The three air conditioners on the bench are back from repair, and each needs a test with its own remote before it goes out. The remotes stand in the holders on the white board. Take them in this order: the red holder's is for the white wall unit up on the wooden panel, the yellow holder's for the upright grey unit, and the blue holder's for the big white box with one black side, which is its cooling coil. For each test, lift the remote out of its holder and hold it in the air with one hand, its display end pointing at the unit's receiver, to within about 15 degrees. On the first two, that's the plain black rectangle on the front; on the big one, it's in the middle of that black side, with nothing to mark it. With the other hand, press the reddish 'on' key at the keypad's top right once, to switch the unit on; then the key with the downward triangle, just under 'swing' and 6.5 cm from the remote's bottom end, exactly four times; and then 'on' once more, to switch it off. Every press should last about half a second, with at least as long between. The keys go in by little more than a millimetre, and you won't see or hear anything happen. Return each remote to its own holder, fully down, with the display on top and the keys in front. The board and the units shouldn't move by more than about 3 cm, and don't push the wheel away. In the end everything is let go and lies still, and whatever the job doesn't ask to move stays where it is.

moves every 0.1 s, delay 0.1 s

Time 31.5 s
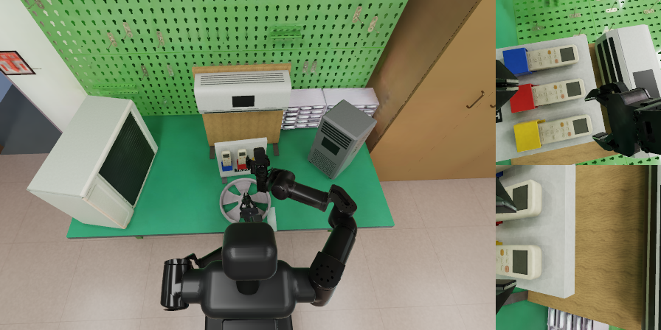C559 R509774432489544589599499513069e589740339 L495800391482483597596519521000e433794291

R509503502501500500500
R509502502
R509502501
R508502501
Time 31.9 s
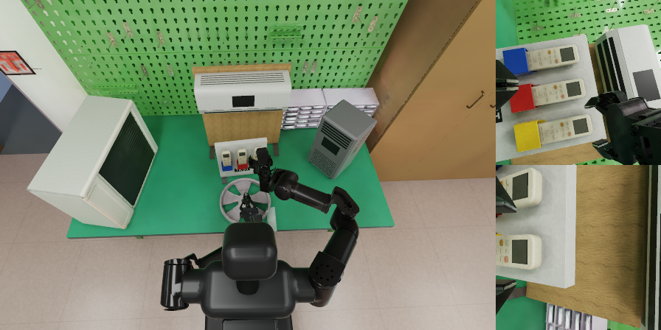C559 R511774432489543590599499513069e590741337 L495800391482483597596519521000e433794291

R505502501
R503501501
hold
hold
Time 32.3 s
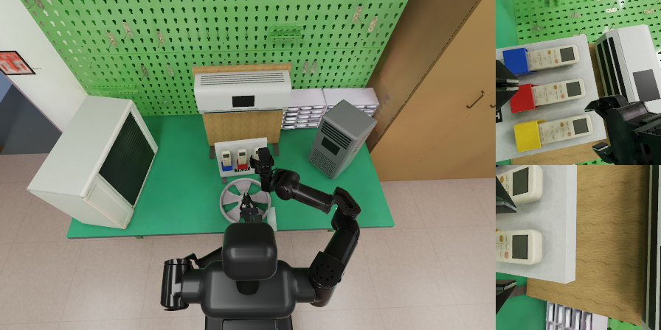C559 R513775433489543590599499513069e591741337 L495800391482483597596519521000e433794291

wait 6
R500505508
R499509516
R498507512
R496505509500500500495
R496505510501500500495
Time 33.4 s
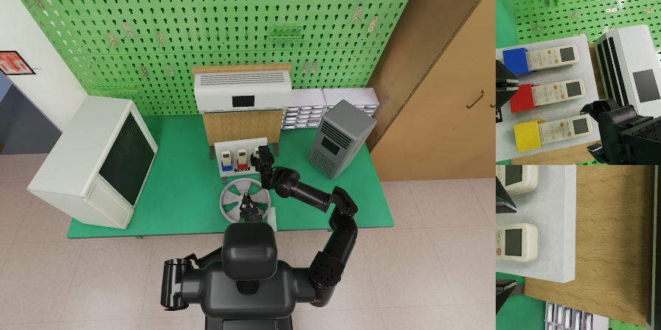C559 R513777438489543590599498513068e589742338 L495800391482483597596519521000e433794291

R497505510
R497505508
R497503505
R497502504500499500495
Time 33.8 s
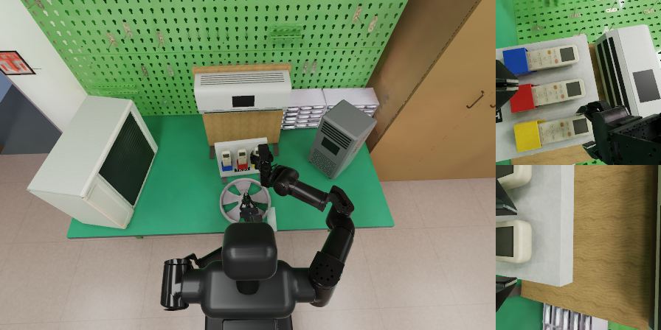C559 R513779442490542590599498512064e586742339 L495800391482483597596519521000e433794291

R497503505500499500495
R498503506
R497502505
R497500503
